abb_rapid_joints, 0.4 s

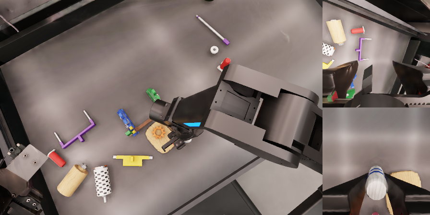R joints 29 161 86 -26 -8 29, 276 -62 56, -26 1 -97, 0 100 1, 27. L joints 7 112 66 -14 0 87, 444 312 312, 46 6 -88, 87 17 47, 71. Camera 298 22 767, 16 -11 -98, -58 -81 -1
T_ROB_R: MoveAbsJ [29.3,161.1,85.8,-26.4,-8.3,28.7], vmax, fine, tool0;
T_ROB_R: g_MoveTo 26.9;
T_ROB_L: MoveAbsJ [7.2,112.0,66.1,-14.5,0.0,87.2], vmax, fine, tool0;
T_ROB_L: g_MoveTo 70.9;

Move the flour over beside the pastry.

T_ROB_R: MoveAbsJ [29.9,161.9,84.3,-22.0,-6.7,30.1], vmax, fine, tool0;
T_ROB_R: g_MoveTo 0.0;
T_ROB_L: g_MoveTo 71.0;
